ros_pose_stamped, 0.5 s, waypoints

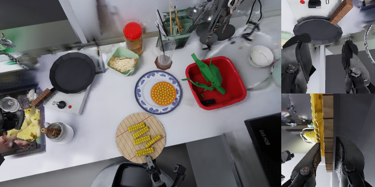R 225 -36 6, 86 51 0, 0 1 -100, 18. L 279 419 240, 37 -2 -93, 5 100 0, 38. Camera 218 -6 841, 32 5 -95, 16 -99 0
right_pose: {position: {x: 0.2246, y: -0.0360, z: 0.0057}, orientation: {x: -0.613, y: 0.350, z: -0.348, w: 0.617}}
right_gripper: {position: 0.0181}
left_pose: {position: {x: 0.2791, y: 0.4192, z: 0.2395}, orientation: {x: 0.026, y: 0.982, z: -0.006, w: 0.190}}
left_gripper: {position: 0.0375}

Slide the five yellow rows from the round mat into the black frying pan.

right_pose: {position: {x: 0.2248, y: -0.0360, z: 0.0190}, orientation: {x: -0.613, y: 0.350, z: -0.348, w: 0.617}}
right_gripper: {position: 0.0000}
left_pose: {position: {x: 0.2791, y: 0.4190, z: 0.2394}, orientation: {x: 0.026, y: 0.981, z: -0.005, w: 0.190}}
left_gripper: {position: 0.0380}
